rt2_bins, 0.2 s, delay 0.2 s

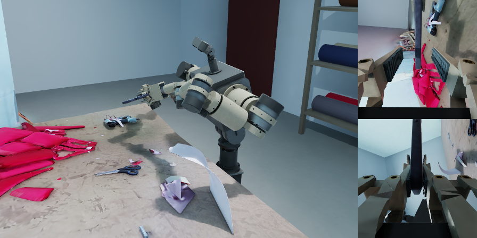R 433 -245 250, 31 92 23, -23 31 -92, 13. L 476 -130 279, 42 -83 -37, -22 30 -93, 46. Base. Head -8 58. Camera 879 1622 808, -31 -89 -34, -94 33 0

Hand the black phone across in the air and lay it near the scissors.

0 128 128 128 128 128 128 255 131 119 122 129 128 128 103 128 128 128 128 128
